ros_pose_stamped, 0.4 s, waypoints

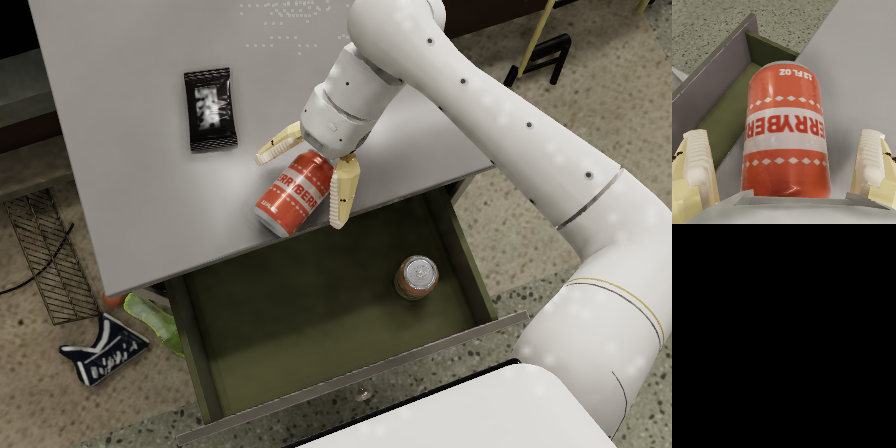R 484 -25 35, -34 62 -71, 87 50 1, 124. Camera 245 6 830, 22 -8 -97, -34 -94 0
pose: {position: {x: 0.4837, y: -0.0254, z: 0.0349}, orientation: {x: -0.462, y: -0.800, z: -0.197, w: 0.328}}
gripper: {position: 0.1238}

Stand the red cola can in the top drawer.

pose: {position: {x: 0.4822, y: -0.0226, z: 0.0312}, orientation: {x: -0.460, y: -0.801, z: -0.193, w: 0.330}}
gripper: {position: 0.0513}
